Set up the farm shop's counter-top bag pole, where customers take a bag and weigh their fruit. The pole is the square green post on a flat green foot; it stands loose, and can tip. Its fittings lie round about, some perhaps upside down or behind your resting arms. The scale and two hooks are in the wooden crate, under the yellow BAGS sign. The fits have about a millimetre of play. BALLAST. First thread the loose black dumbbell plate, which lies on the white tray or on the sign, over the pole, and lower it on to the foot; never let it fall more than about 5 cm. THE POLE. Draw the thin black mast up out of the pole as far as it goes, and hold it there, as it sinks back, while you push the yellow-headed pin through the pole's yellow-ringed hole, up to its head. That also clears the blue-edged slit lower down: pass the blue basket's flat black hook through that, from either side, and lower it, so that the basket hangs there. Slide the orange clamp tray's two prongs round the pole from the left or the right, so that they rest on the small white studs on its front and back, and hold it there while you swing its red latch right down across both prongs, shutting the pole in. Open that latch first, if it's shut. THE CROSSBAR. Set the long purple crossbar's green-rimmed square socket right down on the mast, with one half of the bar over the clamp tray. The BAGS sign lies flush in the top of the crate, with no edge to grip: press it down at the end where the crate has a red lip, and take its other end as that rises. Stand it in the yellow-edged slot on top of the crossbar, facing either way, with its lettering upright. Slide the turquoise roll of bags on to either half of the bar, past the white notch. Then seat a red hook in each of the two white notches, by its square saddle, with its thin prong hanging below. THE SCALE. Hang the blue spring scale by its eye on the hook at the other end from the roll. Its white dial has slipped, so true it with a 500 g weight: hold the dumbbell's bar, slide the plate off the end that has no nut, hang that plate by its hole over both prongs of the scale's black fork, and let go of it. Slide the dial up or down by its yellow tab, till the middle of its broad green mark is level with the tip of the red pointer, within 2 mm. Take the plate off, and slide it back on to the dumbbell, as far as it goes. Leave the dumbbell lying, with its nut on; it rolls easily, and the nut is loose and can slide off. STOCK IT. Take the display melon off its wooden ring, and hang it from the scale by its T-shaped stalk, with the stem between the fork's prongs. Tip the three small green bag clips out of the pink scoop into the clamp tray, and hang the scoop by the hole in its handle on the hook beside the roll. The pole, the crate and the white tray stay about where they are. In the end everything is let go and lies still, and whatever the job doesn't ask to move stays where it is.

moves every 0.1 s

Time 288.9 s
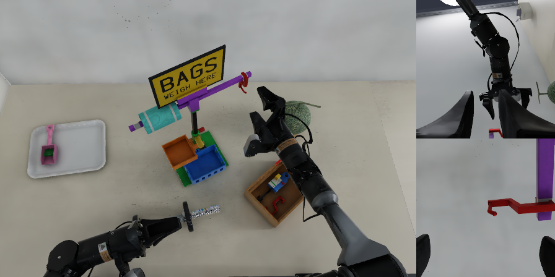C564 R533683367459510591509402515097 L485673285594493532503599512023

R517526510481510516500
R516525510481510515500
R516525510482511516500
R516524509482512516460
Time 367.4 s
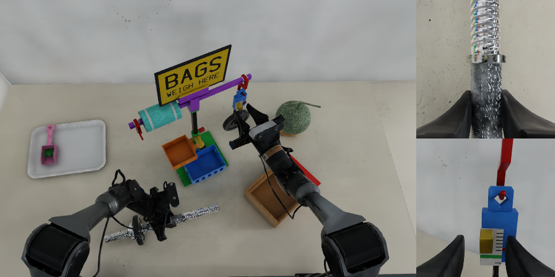C564 R523694368449500586586500551037 L473752301544589487525474407024

R497500506
R498501505
R498502506
R498502506
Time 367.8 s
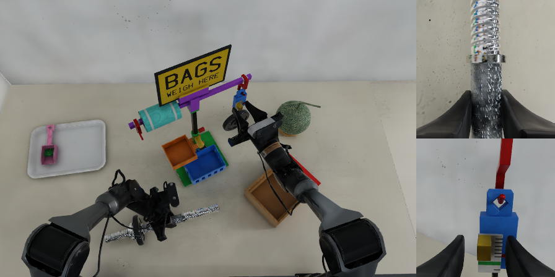C564 R522694370449499586586500551037 L473752301544589487525474407024

R497502506
R498502504
R499502503
R500503501
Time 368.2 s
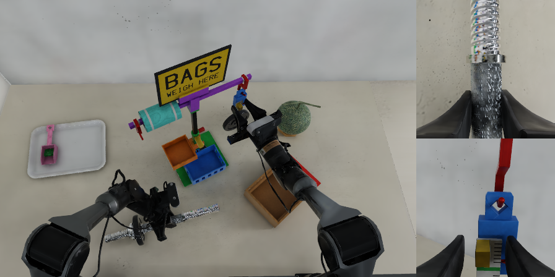C564 R522694371449499586586500551037 L473752301544589487525474407024

R500503501
R500503501
R500503500
R500503500
R500502500
R500502500
hold
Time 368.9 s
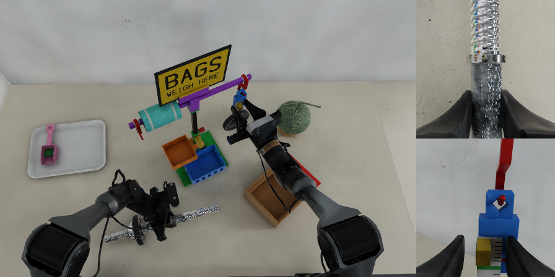C564 R521694371449500586586500551037 L473752301544589487525474407024

hold
hold
hold
R500500500500500500472
R501500500500500500472
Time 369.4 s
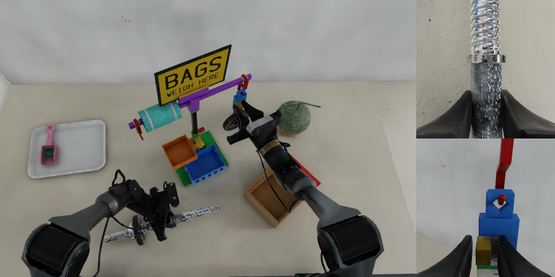C564 R521694371449500586586500551017 L473752301544589487525474407024

R500500500500500500486
hold
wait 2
R501500500500500500507
hold
